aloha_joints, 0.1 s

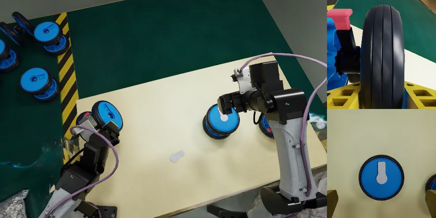R joints 13 110 132 -86 -1 -5, 406 -209 299, 42 12 -90, 31 -95 2, 94. L joints -25 58 49 -28 -24 -54, 309 241 221, 82 8 -56, 40 -78 48, 33. Camera 109 26 956, 35 2 -93, 5 -100 0
[-0.434, 1.018, 0.847, -0.496, -0.424, -0.938, 0.35, 0.231, 1.919, 2.308, -1.509, -0.018, -0.082, 0.99]

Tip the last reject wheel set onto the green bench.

[-0.120, 1.033, 0.830, -0.290, 0.047, -1.087, 0.00, 0.231, 1.919, 2.308, -1.509, -0.018, -0.082, 1.00]
